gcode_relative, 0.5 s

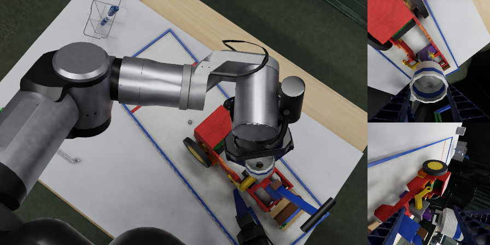R 299 -42 109, 50 73 -46, 2 52 85, 89. L 379 -18 172, -2 -20 -98, 70 -70 12, 60. Camera 146 -2 1197, 19 14 -97, 59 -81 0

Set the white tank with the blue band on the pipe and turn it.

T1 G91 G1 X0.0 Y0.0 Z0.0 A0.0 B0.0 C0.0 S89.6
T2 G91 G1 X-1.1 Y-5.2 Z-1.7 A1.2 B-0.3 C0.6 S19.4
